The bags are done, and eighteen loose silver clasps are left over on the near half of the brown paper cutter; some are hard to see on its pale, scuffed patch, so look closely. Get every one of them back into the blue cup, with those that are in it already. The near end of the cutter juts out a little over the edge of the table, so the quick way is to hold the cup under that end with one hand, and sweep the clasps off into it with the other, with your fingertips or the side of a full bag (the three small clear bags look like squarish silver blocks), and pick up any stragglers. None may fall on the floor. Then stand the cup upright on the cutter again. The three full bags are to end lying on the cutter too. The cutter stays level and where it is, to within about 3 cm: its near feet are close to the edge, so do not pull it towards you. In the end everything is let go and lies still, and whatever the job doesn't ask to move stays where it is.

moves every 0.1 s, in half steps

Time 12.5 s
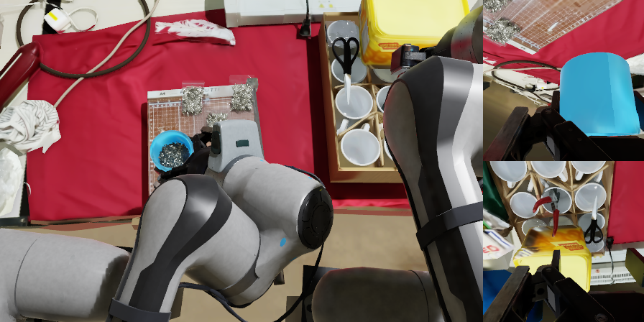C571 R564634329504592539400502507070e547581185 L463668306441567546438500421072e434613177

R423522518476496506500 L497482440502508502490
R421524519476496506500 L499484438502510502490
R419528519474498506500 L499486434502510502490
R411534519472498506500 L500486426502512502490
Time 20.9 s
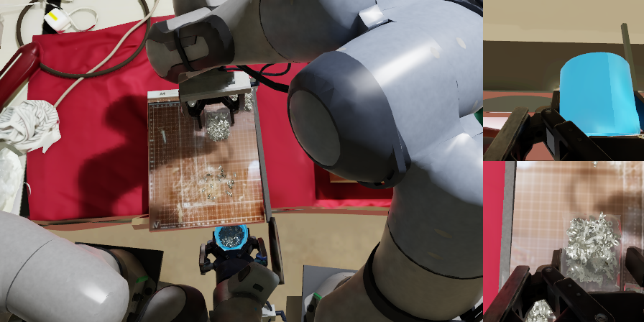C571 R481714341507592460401500484070e532578292 L489729283493566575400501490072e403636176

R504502500
R504502500
R504502498
R502502498
R502502498
R502502498
R502502498
R502492498
R502480498
R502480498
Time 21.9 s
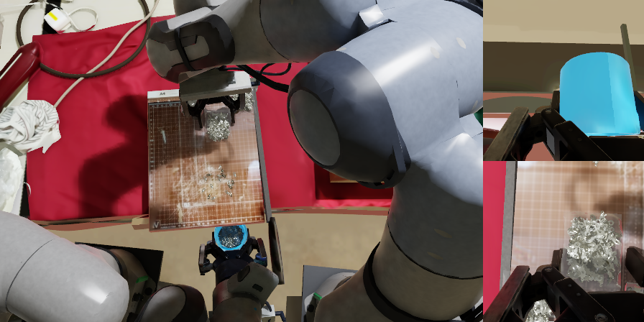C571 R482714341507592460401501485070e532578292 L488729282493566575400501490072e403635176

R502482498
R500482494
R497482492
R497482492
R497482492
R497482492
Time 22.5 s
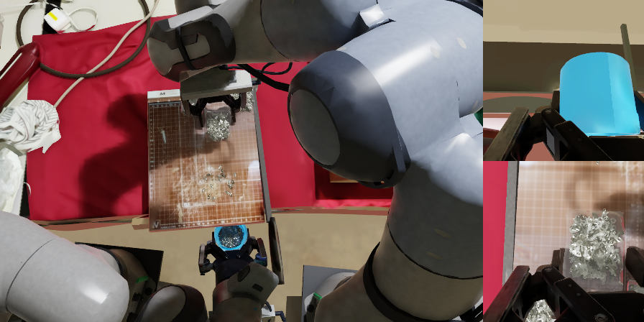C571 R482713342507592461401501485070e532578292 L488729282493566575400501490072e403635176

R497482492
R497484492
R498488494
R498494494
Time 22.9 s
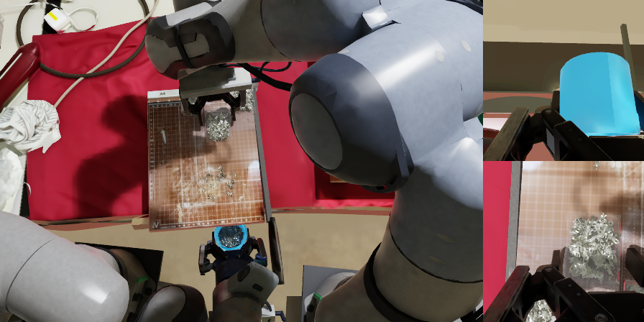C571 R482711342507592461401501484070e532577291 L488729282493566575400501490072e403635176

R498500494
R498504494
R500504494
R500504496
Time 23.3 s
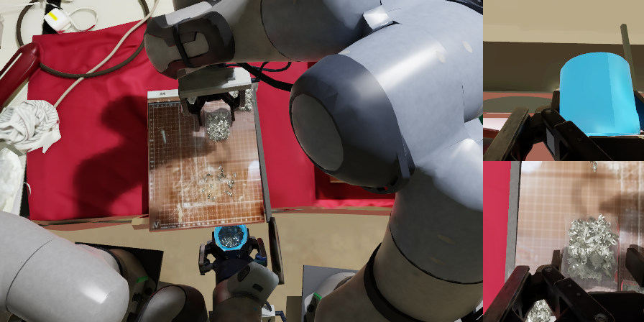C571 R482711341507591460401501484070e532577290 L488729282493566575400501490072e403635176

R502504496
R502504498
hold
hold
